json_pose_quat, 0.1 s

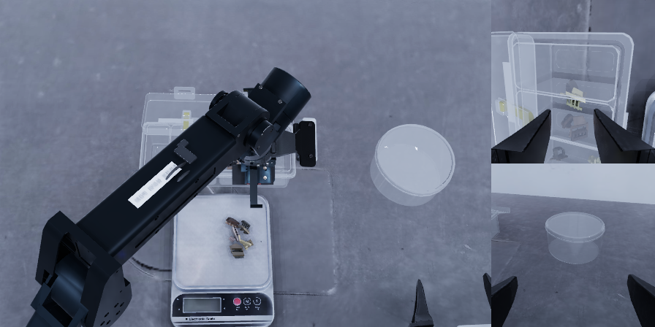R 238 -291 112, 97 8 -22, 9 -99 4, 88. L 456 -25 63, 36 -8 -93, -93 -4 -35, 33. Camera 8 14 892, 46 -3 -89, 2 -100 4
{"right": {"position": [0.238, -0.291, 0.112], "rotation": [0.015, -0.778, -0.048, -0.626], "gripper": 0.088}, "left": {"position": [0.456, -0.025, 0.063], "rotation": [0.097, -0.703, 0.687, -0.158], "gripper": 0.033}}

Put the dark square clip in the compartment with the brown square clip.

{"left": {"position": [0.444, -0.026, 0.096], "rotation": [0.098, -0.727, 0.658, -0.170], "gripper": 0.032}}
